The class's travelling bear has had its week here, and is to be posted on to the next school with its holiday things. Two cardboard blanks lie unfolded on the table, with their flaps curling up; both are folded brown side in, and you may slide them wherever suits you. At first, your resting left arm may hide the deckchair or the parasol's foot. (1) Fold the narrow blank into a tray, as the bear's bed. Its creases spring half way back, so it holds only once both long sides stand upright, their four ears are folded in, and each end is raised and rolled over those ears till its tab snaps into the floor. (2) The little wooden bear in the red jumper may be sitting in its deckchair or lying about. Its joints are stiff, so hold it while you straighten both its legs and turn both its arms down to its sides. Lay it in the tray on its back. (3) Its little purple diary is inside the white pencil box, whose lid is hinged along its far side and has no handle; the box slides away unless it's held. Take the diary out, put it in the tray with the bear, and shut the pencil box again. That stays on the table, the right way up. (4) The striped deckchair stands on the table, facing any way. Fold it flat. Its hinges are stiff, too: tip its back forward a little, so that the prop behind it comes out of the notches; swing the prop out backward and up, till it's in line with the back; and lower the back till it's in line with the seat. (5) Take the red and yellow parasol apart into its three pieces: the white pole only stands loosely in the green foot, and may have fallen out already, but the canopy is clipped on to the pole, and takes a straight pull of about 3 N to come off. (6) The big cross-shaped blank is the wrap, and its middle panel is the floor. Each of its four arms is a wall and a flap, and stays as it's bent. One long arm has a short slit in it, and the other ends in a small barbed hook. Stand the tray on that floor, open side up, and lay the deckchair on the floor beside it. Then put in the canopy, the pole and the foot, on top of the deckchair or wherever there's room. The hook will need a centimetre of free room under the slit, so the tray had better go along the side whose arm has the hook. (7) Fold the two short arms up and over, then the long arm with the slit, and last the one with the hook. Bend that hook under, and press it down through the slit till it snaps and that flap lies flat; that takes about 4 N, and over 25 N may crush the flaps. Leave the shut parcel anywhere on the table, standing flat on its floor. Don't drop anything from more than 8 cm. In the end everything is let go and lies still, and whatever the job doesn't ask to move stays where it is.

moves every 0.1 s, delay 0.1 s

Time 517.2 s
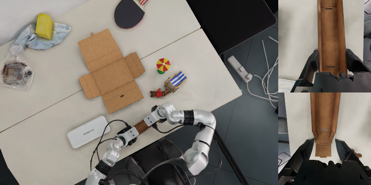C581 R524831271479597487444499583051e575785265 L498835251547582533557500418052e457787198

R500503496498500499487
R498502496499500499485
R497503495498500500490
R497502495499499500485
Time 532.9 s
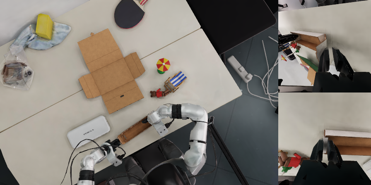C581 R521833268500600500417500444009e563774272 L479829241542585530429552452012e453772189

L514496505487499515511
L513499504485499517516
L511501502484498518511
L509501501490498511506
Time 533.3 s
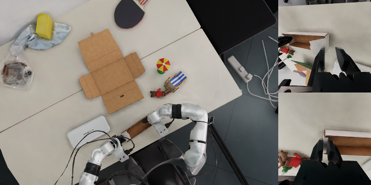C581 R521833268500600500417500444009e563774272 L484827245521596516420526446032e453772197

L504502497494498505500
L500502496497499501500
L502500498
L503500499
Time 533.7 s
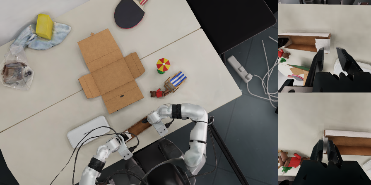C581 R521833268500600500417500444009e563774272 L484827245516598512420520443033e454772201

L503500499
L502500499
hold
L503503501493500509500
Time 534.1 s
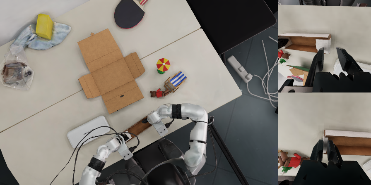C581 R521833268500600500417500444009e563774272 L484827244516598512420520443033e454772202

L505507503486500519500
L505510503489499516500
L498511501494497509500
L497511501499498503496
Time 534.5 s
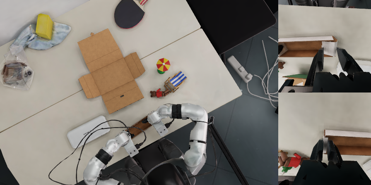C581 R521833268500600500417500444009e563774272 L487829245502600500417502444033e457774210

L499511503
L498508502501499501491
L497505501501499501492
L496503500501499501489e499495500
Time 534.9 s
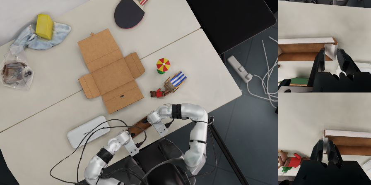C581 R521833268500600500417500444009e563774272 L487832245500600499418500443026e458775211

L496502500501500501492e499494500
L496501500500500501490
L497501499500499500493
L497501499500499500492
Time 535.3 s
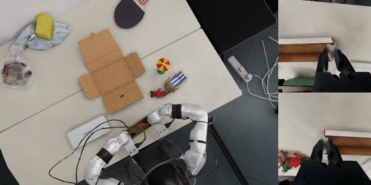C581 R521833268500600500417500444009e563774272 L486833245499600499418499443014e458774211

L497501500501499500495
L498501500
L498500500
L498500500
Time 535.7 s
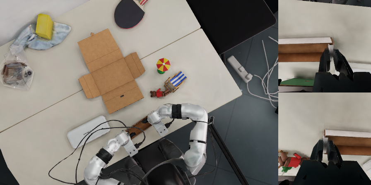C581 R521833268500600500417500444009e563774272 L486833245500600499418499442009e458774211

L498500500
L498501501
L498500501
L498500501
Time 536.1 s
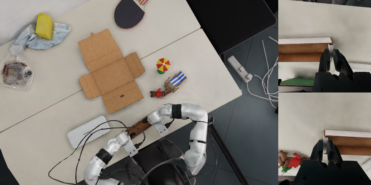C581 R521833268500600500417500444009e563774272 L486833245500600499418500442009e458774211

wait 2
R500499500500500500521
R501500500500500500521
R500500500500500500513
hold
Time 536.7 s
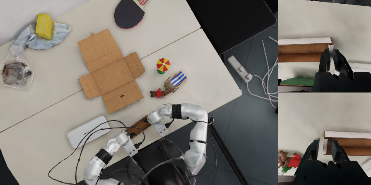C581 R521833268500600500417500444028e563774272 L486833245500600500418500442009e458774211

hold
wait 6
R500490500
R500480500
R500472499 L500498500
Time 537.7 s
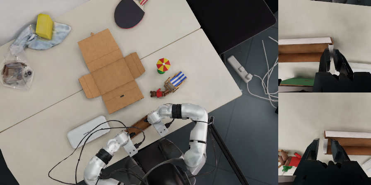C581 R521832268500600500417500444029e563773272 L486833245500600500418500442009e457774210

R499471498 L500496500
R504477503499515505500 L486492487500501500500
R508484509500530511500 L472488474500503500500
R510489514501541515505 L464490466500505499500
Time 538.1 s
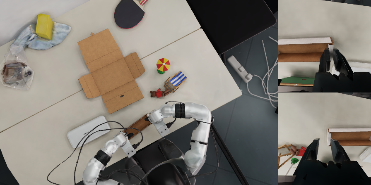C581 R523823270498600501412498453029e567768271 L481832242498600500420498440009e456772207

R507490515502541516505 L467494465500507498500
R505491518502542516505 L463497466500506498500
R505493519503543516500 L462499467500506499500
R505495521503543516500 L459501468500506499500
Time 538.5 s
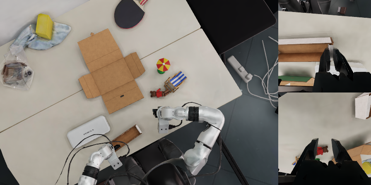C581 R527820276481598510402480509035e580766267 L464830228499600500417499444009e453765191

R506496522503543516500 L458502468499506499500
R506498524503544516506 L456503467499505499500
R507499525503544515506 L455503466499504500500
R508500526503544515505 L453504465499503501500
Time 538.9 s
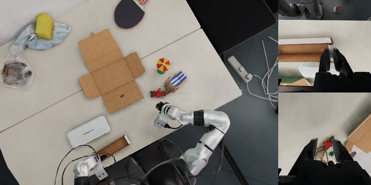C581 R529820283473594523421465551039e584767265 L451830219500600501415501448009e453762184

R508501525503544515500 L451504466499503501500
R508501525503544515500 L467506477498502501500
R508500526504545514500 L482508486498501502500
R507498519503530509500 L496506494
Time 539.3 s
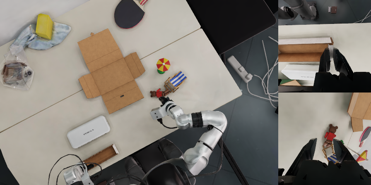C581 R531822290474588539465454582042e583773265 L438832210500600500413500451009e454762181

R506496512503515504500 L498503497
R505495508503504501500 L499502497
R501497504 L499502497
R501498502 L499502497
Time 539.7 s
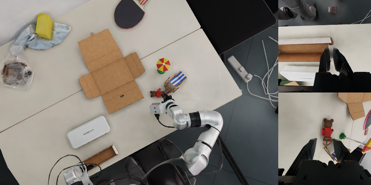C581 R533822293477587545483451586042e581778265 L437833209500600500413500451009e454762181

R501498502 L500502497
R500498502 L500501497
R500498501 L500501498
hold
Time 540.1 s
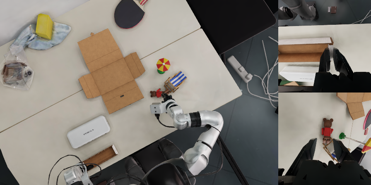C581 R533822293477586545484451586042e581778265 L437833209500600500413500451009e454763181

hold
hold
hold
L500500500500500500516
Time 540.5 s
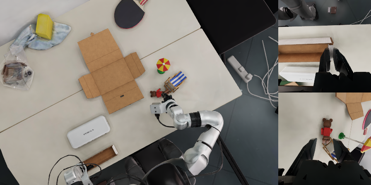C581 R533822294477586546484450585042e581778265 L437833209500600500413500451009e454763181

L500500500500500500516
L500500500500500500510
hold
hold
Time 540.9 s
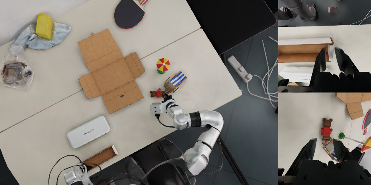C581 R533822294477586546484450585042e581778265 L437833209500600500413500451024e454763181

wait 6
R499505505500501500500
R499509509500502501500
R498513512501502501500
R498514510500502501500
R498510507
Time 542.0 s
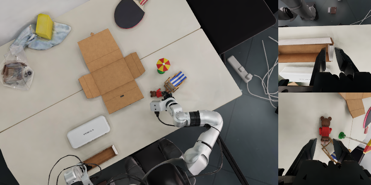C581 R533824297478585547486449585042e581779265 L437833209500600500413500451024e454763181

R498509505
R496508503
R496508502
R497508502
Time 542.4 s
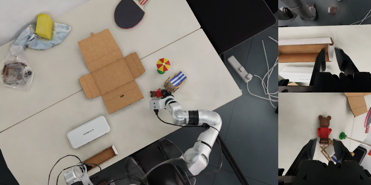C581 R533827299478585547488449585042e580781265 L437833209500600500413500451024e454763181

R496508503
R496509503
R497507501
R498503500
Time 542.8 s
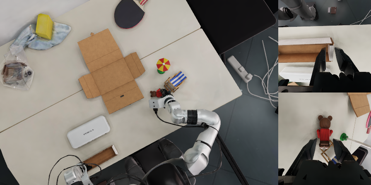C581 R532830300478585548488449585042e579782265 L437833209500600500413500451024e454763181

R498502499
R498502499
R498502499
R498502498
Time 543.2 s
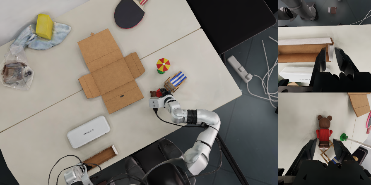C581 R532830301478585547487449585042e579782265 L437833209500600500413500451024e454763181

R498501499
hold
R499500500500500500467
R499499500501500500467
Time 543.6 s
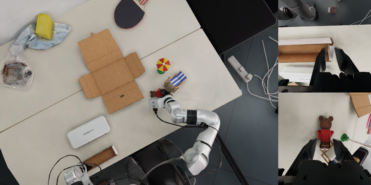C581 R532830300478585547487450585036e579782265 L437833209500600500413500451024e454763181

R499499500501500500481
R500499500500500500488
R500499500500500500488
R500499500500500500488
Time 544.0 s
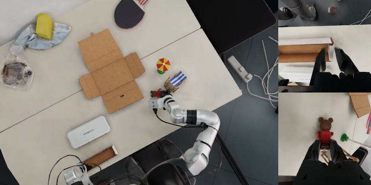C581 R531830300478585547487449585022e579782265 L437833209500600500413500451024e454762181

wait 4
R499495499 L500492500501499500500
R497489497 L500484500502498501500
R496486496 L501478501504497502500
R497486495 L503477503505497501500
R497483494507493505490 L506472511500484493500
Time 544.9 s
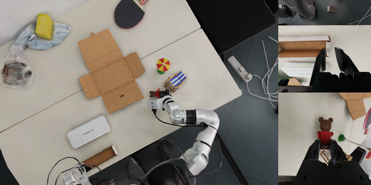C581 R530826299478585548487449585022e579781266 L436828208497600502414498448024e455760180

R495481492515486509490 L510468519496470484500
R491478491521481512490 L518469526495460477500
R483473491523479515490 L524474524494457475500
R483473490523479515490 L529481526493456475500
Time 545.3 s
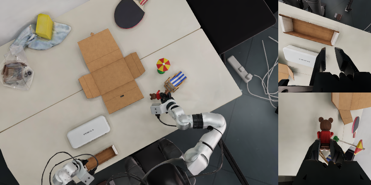C581 R530821296460572557479432570022e587779261 L440816217514599500442508419024e454759186

R481474489523478515490 L531487526492454474500
R480476487524478515490 L534491528491454474500
R481478485523478515490 L534492531492455475500
R482482483523478514490 L534494532492456476500
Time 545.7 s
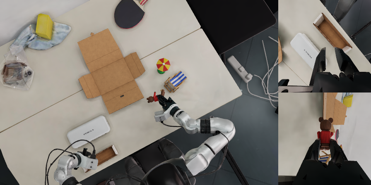C581 R525814293438549561478414546022e593776256 L450813225538593504488509401024e454757189

R484486482522479513490 L534495532492457476500
R484490480522479512490 L536495532487465473507
R485492479521479511490 L539494532483473469507
R485496478521479511490 L540492533482478467511
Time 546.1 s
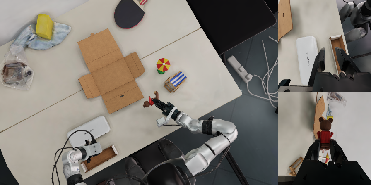C581 R519807288417520553486402515022e595777254 L462812236559580514534492406028e454756191

R486498478521480511490 L537489534482478467508
R486499478521480511490 L537487534482479467511
R487501478521480511490 L537487534482479467508
R487503478520479511490 L536487534483479467511
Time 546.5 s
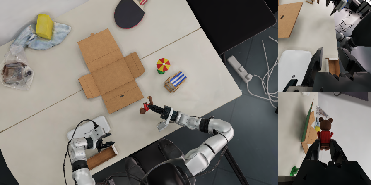C581 R513805281406494533501401486022e592783255 L476810246582556515545454423042e454761202

R487505478520480510490 L536486535483479466508
R488507479520480509490 L536486536483479467511
R489508479521480510490 L535485536482479467508e506526512
R494508486513487506490 L522487525489486478500e503519505
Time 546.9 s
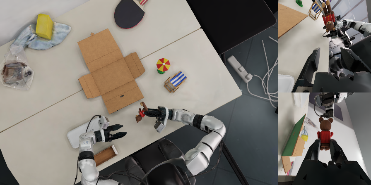C581 R507804274404474504523410463022e586789257 L490809257593526527536422449055e456767209

R500508493505495501490 L509487515497493489500
R502505498 L502488509502498498500
R501503499 L502493505
R501502499 L502494504
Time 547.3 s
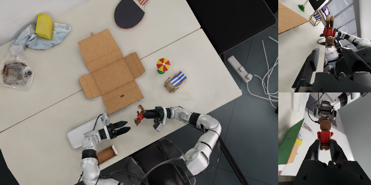C581 R506805272404471493529415457022e582791258 L493807261593516534530414459057e457772210

R501502499 L502493504
R501502499 L501495503
L501497502
L501498501
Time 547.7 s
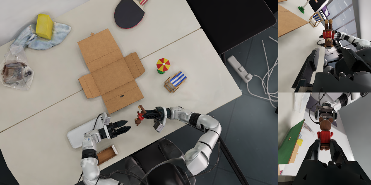C581 R506806272404472494528414457022e583792258 L493806262593515535530414458057e457772210

hold
hold
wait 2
L507502502500501499500
L514504505
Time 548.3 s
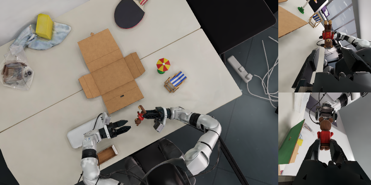C581 R506806272404471494528414457022e583792258 L494806262593515534529414458057e457772210

L518505506499501499500
L516505506
L512505504e503513501
L510504503e502515498
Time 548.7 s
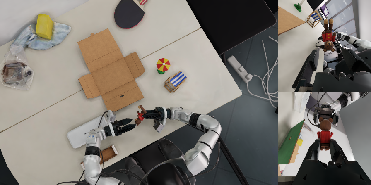C581 R506806272404471494528414457022e583792258 L499807264593514533528414458057e458773212

L508502503
L508500503
L508502502
L508503501
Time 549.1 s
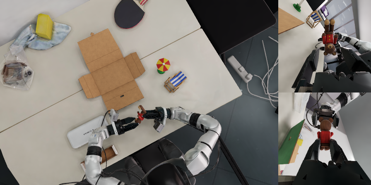C581 R506806272404471494529414457022e583792258 L503808266593514534528414458057e459777212

L508502501e503512499
L505501501e502512498
L502500500
hold
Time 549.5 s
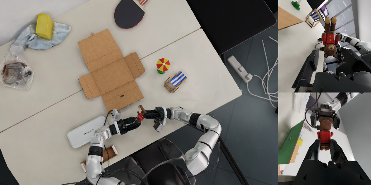C581 R506806272404471494529414457022e583792258 L505808266593513534527413458057e459779212

L500502499
L500503499
L500503499
hold
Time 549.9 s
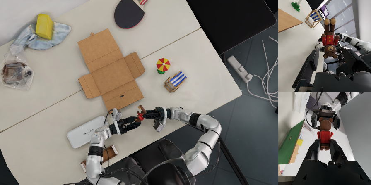C581 R506806272404471494529414457022e583792258 L505808266593514533528414458057e460779212

hold
hold
L500500500500501500460
L500500500500501500460
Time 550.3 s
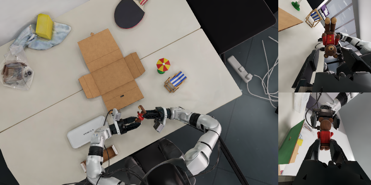C581 R506806272404471494529414457022e583792258 L505808266593514533528414458050e460780212

L500500500500501500473
L500500500500500500490
L500500500500500500490
L500500500500500500490
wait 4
R500499500500500500524
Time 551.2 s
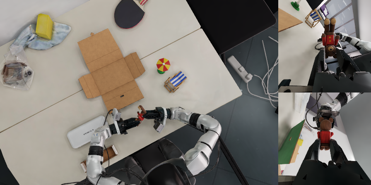C581 R506806271404472494528414458022e583792258 L505808266593514533528414458027e460780212

R500499500500500500524
R500500501500500500516
hold
hold
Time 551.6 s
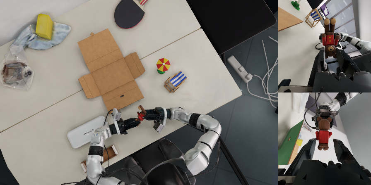C581 R506806271405471494529414458044e583792258 L505809266593514533528414458027e460780212

hold
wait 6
R508502500
R516505501
R522508502 L495505497505503508490
